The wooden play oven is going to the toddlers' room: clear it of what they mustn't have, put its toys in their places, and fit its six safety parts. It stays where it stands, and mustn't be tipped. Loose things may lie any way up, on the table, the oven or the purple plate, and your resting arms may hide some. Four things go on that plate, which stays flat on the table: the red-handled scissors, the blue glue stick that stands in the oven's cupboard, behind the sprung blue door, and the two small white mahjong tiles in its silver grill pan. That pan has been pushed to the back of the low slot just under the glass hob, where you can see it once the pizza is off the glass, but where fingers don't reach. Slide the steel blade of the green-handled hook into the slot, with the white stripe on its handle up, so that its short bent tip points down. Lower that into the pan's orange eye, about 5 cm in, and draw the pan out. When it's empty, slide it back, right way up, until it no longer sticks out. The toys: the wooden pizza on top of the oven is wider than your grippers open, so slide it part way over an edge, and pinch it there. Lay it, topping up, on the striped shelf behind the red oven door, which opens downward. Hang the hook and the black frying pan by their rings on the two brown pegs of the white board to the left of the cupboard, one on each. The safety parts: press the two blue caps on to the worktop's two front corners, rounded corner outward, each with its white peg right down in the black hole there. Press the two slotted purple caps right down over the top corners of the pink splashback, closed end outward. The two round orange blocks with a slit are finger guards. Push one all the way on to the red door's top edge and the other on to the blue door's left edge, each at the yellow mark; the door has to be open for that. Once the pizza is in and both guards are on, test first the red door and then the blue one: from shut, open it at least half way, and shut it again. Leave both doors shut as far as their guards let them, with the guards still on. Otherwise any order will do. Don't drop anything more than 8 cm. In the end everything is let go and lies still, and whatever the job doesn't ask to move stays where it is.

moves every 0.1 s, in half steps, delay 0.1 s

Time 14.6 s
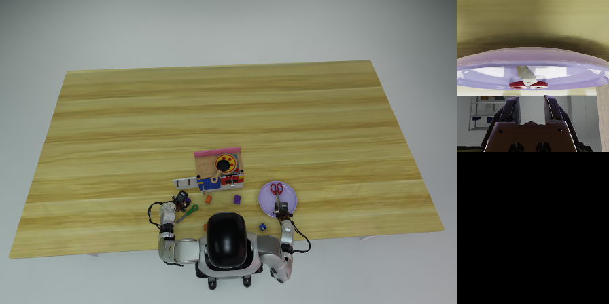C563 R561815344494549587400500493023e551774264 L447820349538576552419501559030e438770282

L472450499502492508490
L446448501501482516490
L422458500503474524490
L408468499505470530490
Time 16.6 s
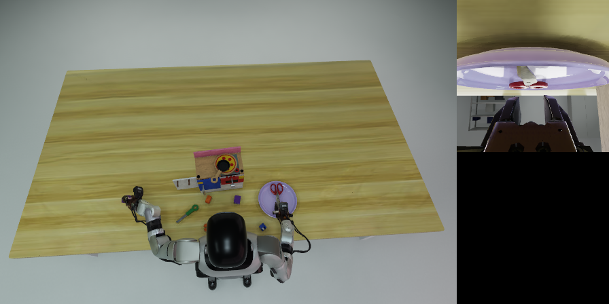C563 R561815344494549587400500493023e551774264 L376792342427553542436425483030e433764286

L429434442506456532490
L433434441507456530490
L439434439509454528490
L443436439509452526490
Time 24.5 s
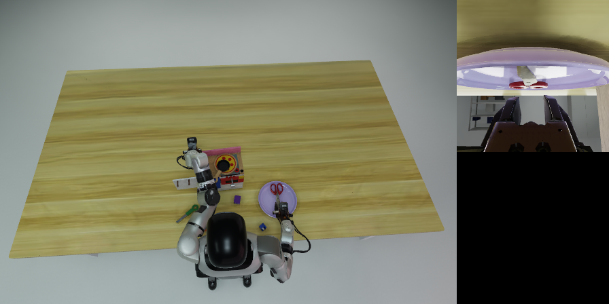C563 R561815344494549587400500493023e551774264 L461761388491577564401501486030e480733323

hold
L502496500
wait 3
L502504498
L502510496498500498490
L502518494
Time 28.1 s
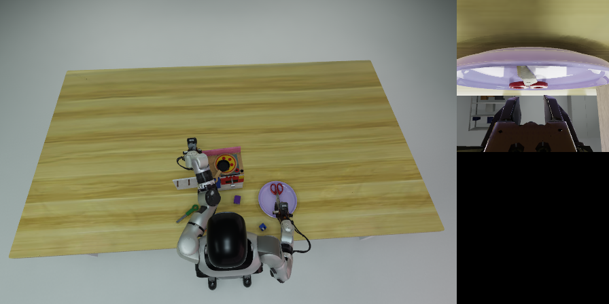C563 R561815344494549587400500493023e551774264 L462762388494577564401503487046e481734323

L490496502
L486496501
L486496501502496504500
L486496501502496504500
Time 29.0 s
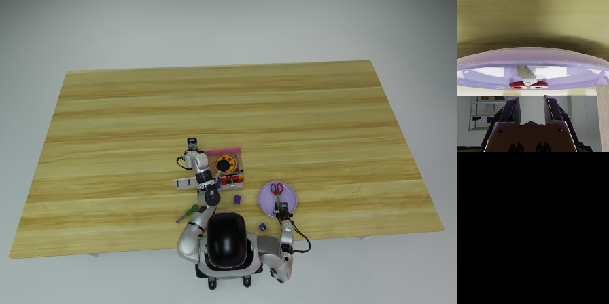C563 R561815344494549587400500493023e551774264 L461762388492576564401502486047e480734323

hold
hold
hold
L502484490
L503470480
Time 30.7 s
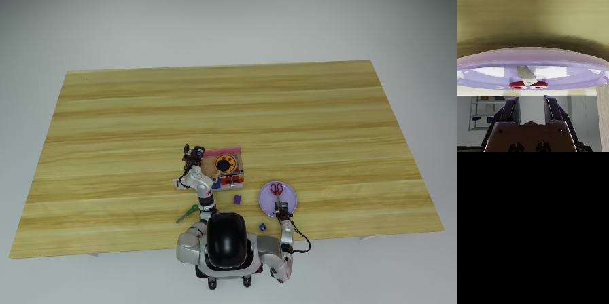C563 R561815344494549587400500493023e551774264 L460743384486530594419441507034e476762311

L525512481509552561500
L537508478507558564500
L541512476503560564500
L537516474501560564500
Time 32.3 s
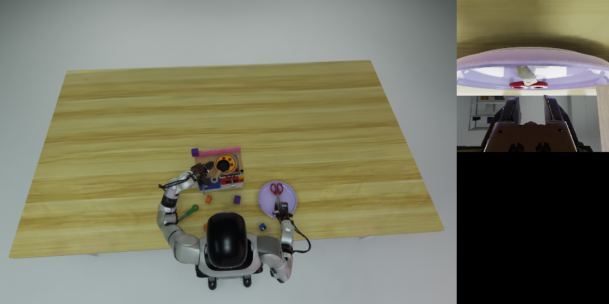C563 R561815344494549587400500493023e551774264 L481758366545565561582442501034e438752310

L515524475499552560500
L513522475499552560500
L513522479499548554500
L511520481498542550500
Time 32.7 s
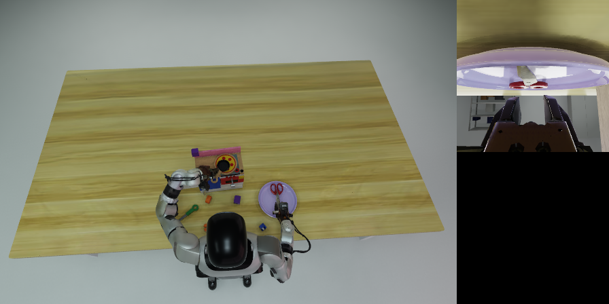C563 R561815344494549587400500493023e551774264 L484762361535580548593477471034e441742316

L511514485498534540500e517456519
L509508488498528532500e513458515
L506506492499520520500
L504504496499512512500
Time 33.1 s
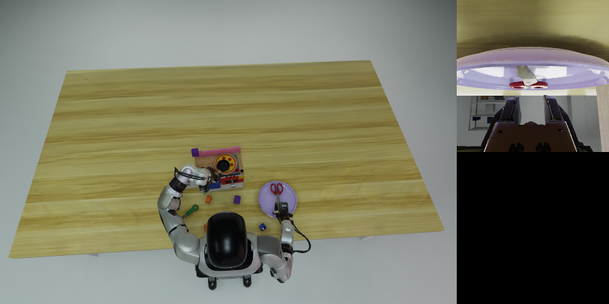C563 R561815344494549587400500493023e551774264 L486765358524588541588499452034e444735319

L502496500
L504488504
L504484506502498494500
L506484506502498492500
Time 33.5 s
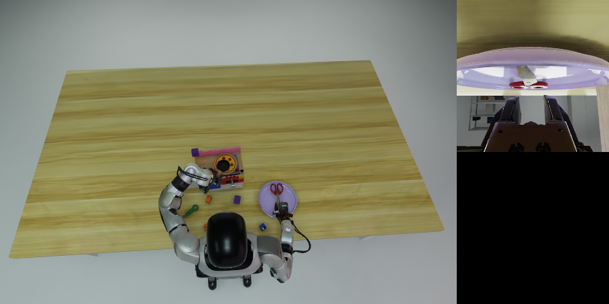C563 R561815344494549587400500493023e551774264 L486767357521590539586502449034e445734320

L506484506502498492500
L506484506502498492500
L504486506502498492500
L502492502
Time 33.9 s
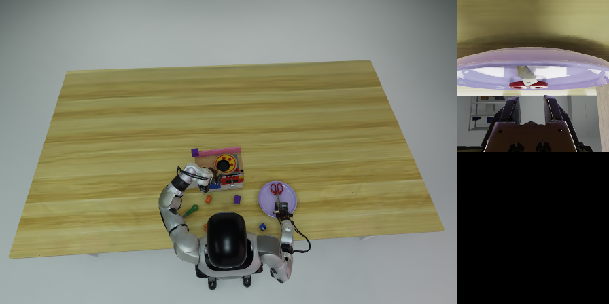C563 R561815344494549587400500493023e551774264 L486765358522589540587501450034e445734320

L502496502
hold
hold
hold
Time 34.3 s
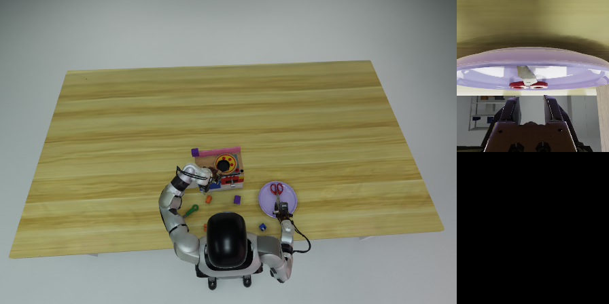C563 R561815344494549587400500493023e551774264 L486765358524588541587500450034e445734320

hold
hold
L504512506
L505524512
L507536520
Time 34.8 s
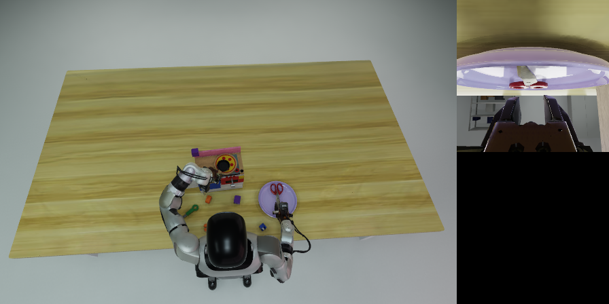C563 R561815344494549587400500493023e551774264 L487767359524588540586499450034e446736320

L507540526502498502500
L505532522e510508502
L499522518e500496500
L495512512
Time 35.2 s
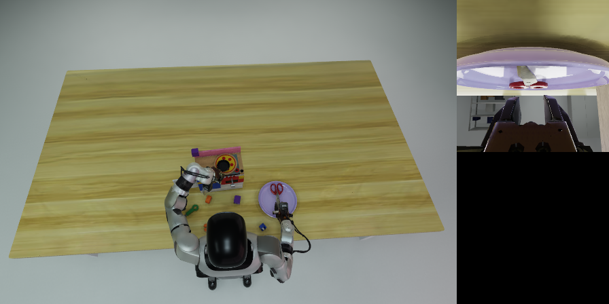C563 R561815344494549587400500493023e551774264 L488773362523588540587500451034e449739321

L504504504
L502498502502500502487
L502496502502500500487
L502496500502500500492
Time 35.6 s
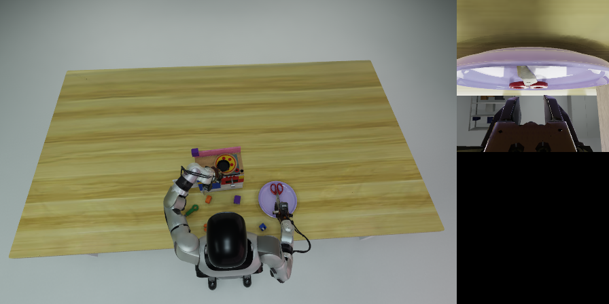C563 R561815344494549587400500493023e551774264 L488774363523589540587500451023e448739321

L502496500
hold
hold
hold
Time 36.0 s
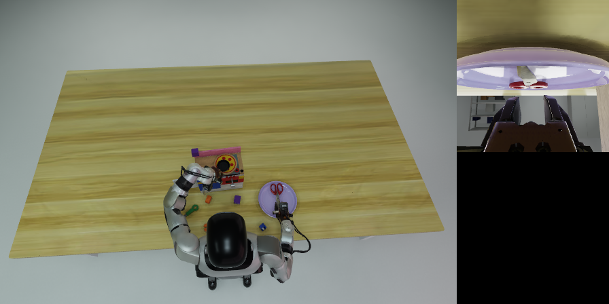C563 R561815344494549587400500493023e551774264 L488773363523588541587500451021e448739321

L500500500500500500478
L500500500500500500478
L500500500500500500487
L500500500500500500487
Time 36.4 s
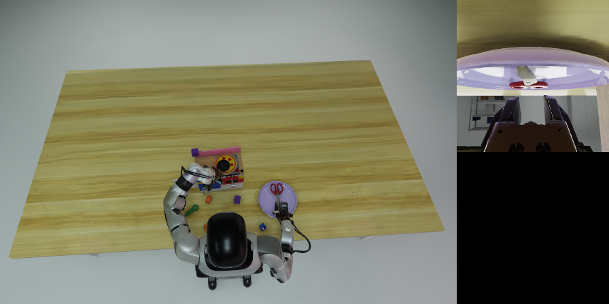C563 R561815344494549587400500493023e551774264 L488773363523588541587500451013e448738321

L500500500500500500487
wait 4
L500480500
L500462500
L491456482491488484490
L482462461482474467490
L477472443475462447490
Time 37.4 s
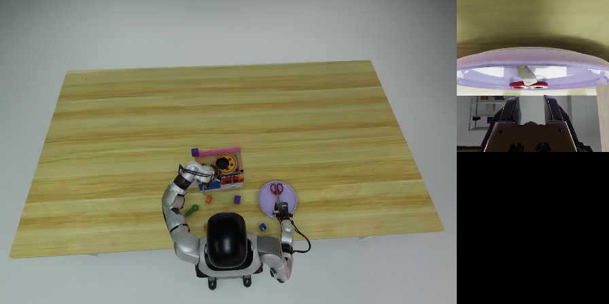C563 R561815344494549587400500493023e551774264 L485767361526588541590493458013e444736318

L483478433473458437490
L481480433471454433490
L483472435473454431490
L483472439475452431490
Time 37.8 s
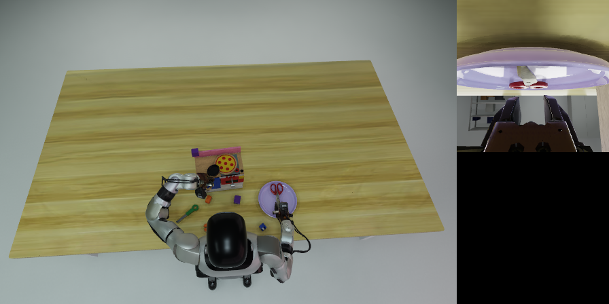C563 R561815344494549587400500493023e551774264 L480765349545582535589456489013e430740306

L481472443477450431490
L482474453479450431490
L480476463481450433490e466484386
L479480473483448433490e479482395
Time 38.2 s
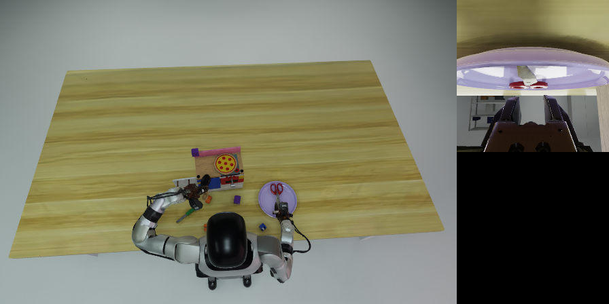C563 R561815344494549587400500493023e551774264 L475765338564565540559425529013e421742284

L477484479483446435490
L477486483485446435490
L473486487487444437490
L469492486485444439490
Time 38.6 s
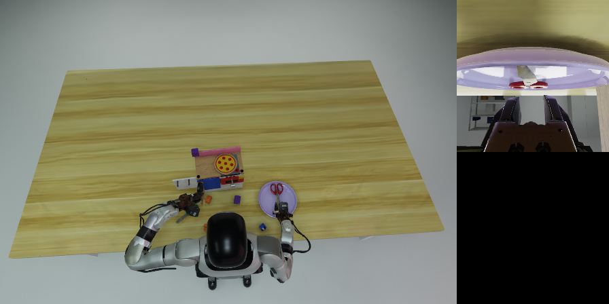C563 R561815344494549587400500493023e551774264 L472765334569548554518416551013e421743269

L467498484481446441490
L465508488479444443490
L462516492477442445490
L460526500475438447490
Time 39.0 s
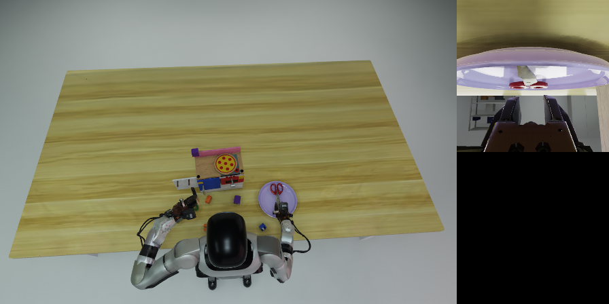C563 R561815344494549587400500493023e551774264 L465765333561532573469425558013e427750256

L458534506470438450490
L459546514468436452490
L457554518464434452490
L457558518462432454490
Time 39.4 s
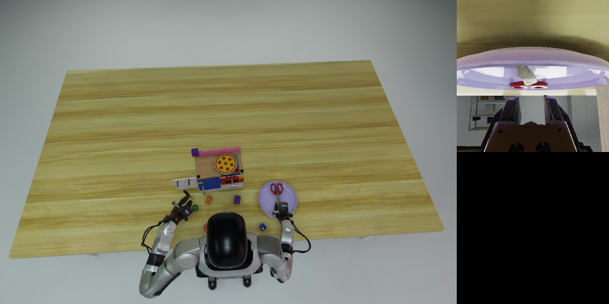C563 R561815344494549587400500493023e551774264 L457770337538528588429448547013e432756252

L457558516462434454490
L457562514462434454490
L457564512462434454490
L462562508464440458490
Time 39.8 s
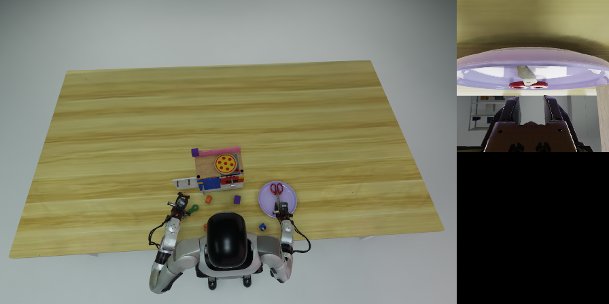C563 R561815344494549587400500493023e551774264 L449777343510537593404478519013e438765257

L464558504466446462490
L468552504469456470490
L470548505473462477490
L480540507481478487490
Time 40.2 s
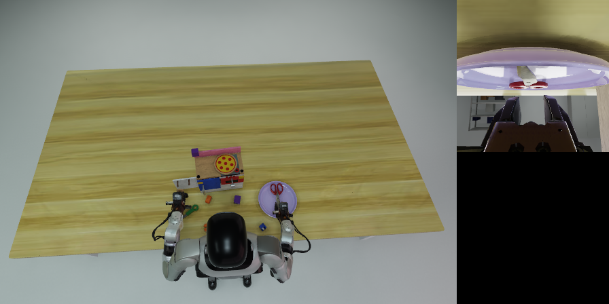C563 R561815344494549587400500493023e551774264 L444783347493549587400500492013e445773266

L487532511486488493490
L494522506492496500490
L500516498
L502512492
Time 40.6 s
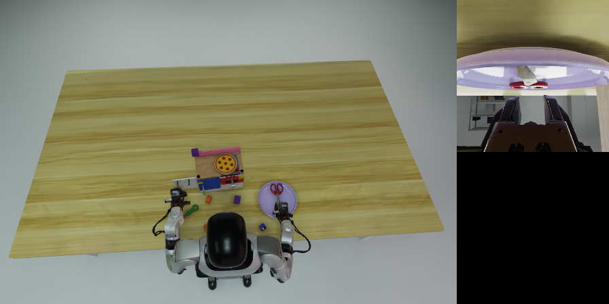C563 R561815344494549587400500493023e551774264 L442786349490553584401502487013e447775271

L502510492
L500510492
L500508492
L500506496
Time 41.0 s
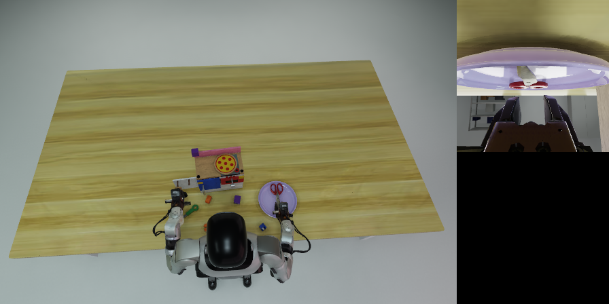C563 R561815344494549587400500493023e551774264 L442787348490554584401502487013e447775271

L500502498
L500502498
hold
hold
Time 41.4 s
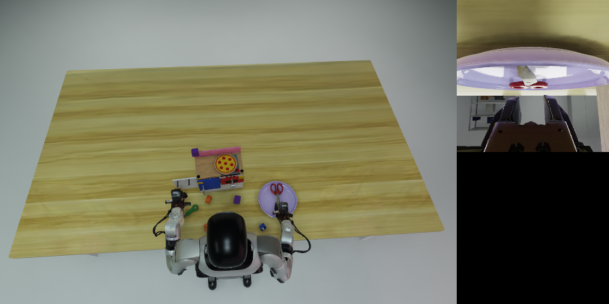C563 R561815344494549587400500493023e551774264 L442787348490554583401502487013e447775271

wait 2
L500498504502500498490
L498498510504500498490
L495498514506498498490
L495500516506498496490
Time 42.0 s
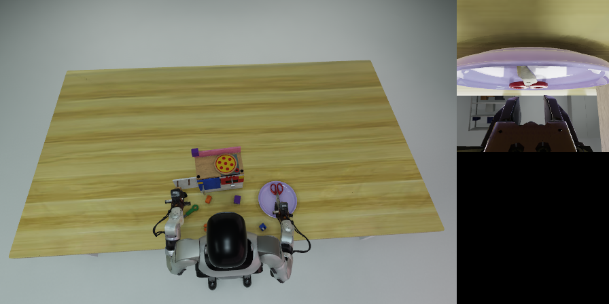C563 R561815344494549587400500493023e551774264 L441787349490553584401502486013e447775271

L497500516
L499502518
L499502518
L499504518
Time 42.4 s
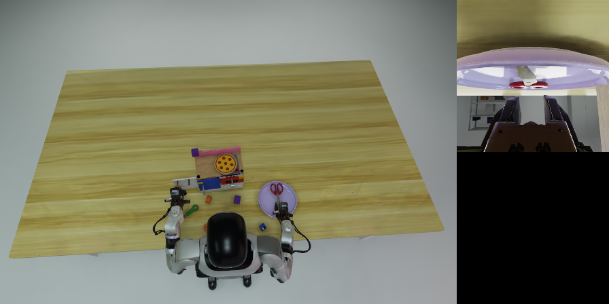C563 R561815344494549587400500493023e551774264 L441787352490551585401504486013e447775272

L499506520
L497506524
L497508518
L497512512
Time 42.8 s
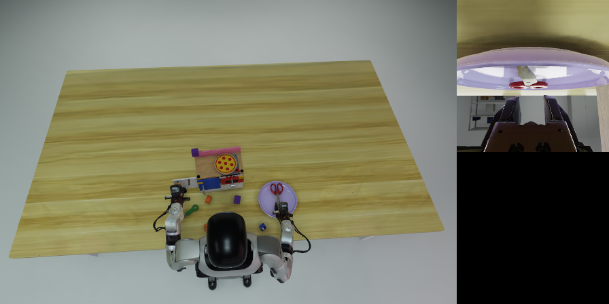C563 R561815344494549587400500493023e551774264 L440788355490551585401504486013e447775274

L500508506
L500504504
hold
hold
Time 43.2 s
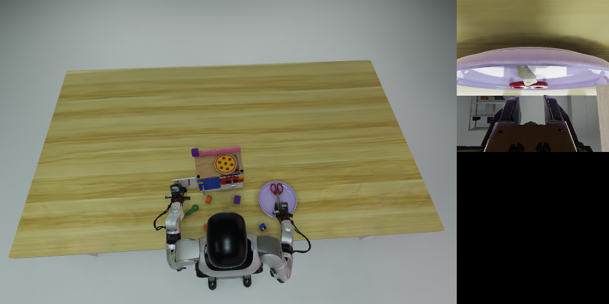C563 R561815344494549587400500493023e551774264 L440789356490551585401504486013e446775275

hold
L500502502
hold
hold
hold
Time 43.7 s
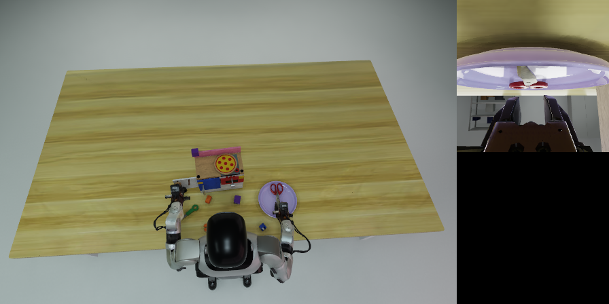C563 R561815344494549587400500493023e551774264 L440790356490551585401504486013e446775275

hold
L500500500500500500514
L500500500500500502513
L500500500500500500511
hold
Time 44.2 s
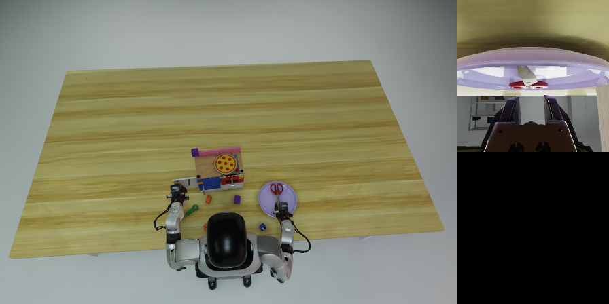C563 R561815344494549587400500493023e551774264 L440790356490551585401504486025e446775275

hold
hold
hold
hold
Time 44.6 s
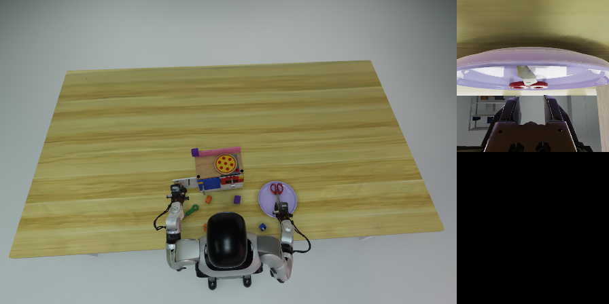C563 R561815344494549587400500493023e551774264 L440790356490551585401504486025e446775275

hold
hold
hold
hold
